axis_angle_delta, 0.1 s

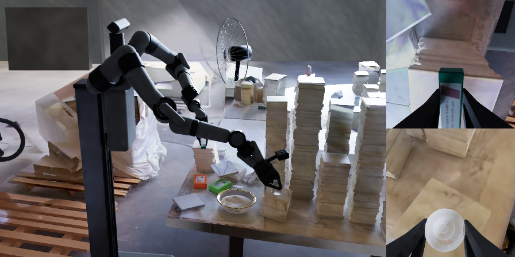R 658 -267 122, 62 18 -76, 25 -97 -2, 38. L 344 89 134, 9 -3 -100, -99 -7 -8, 23. Camera 504 -1749 881, -11 93 -34, 99 11 0

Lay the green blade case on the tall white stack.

right position: -0.1 0.2 -0.2; rotation: 0.71 0.18 0.69 0.5; gripper: 2.7
left position: 0.1 -0.2 0.1; rotation: -0.65 -0.45 -0.61 0.7; gripper: 1.2
